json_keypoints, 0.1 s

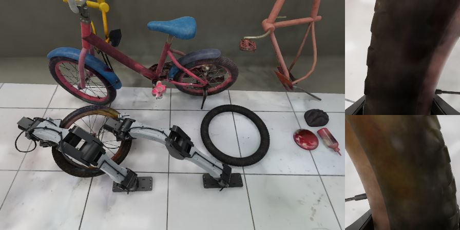R 263 279 54, 39 20 -90, 18 -97 -13, 58. L 200 603 125, 22 22 -95, 17 -97 -18, 49. Camera -196 34 980, 53 -2 -85, -4 -100 0
{"right": {"points": [216.6, 255.6, 162.5, 255.9, 317.0, 59.5, 270.1, 241.0, 49.2]}, "left": {"points": [174.1, 577.2, 239.3, 206.3, 569.9, 118.9, 194.5, 636.9, 131.5]}}

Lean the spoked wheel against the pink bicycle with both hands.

{"right": {"points": [215.0, 254.3, 170.2, 259.7, 296.5, 65.5, 266.6, 260.7, 60.5]}, "left": {"points": [172.0, 576.2, 246.1, 203.2, 589.6, 130.1, 197.8, 617.9, 135.6]}}
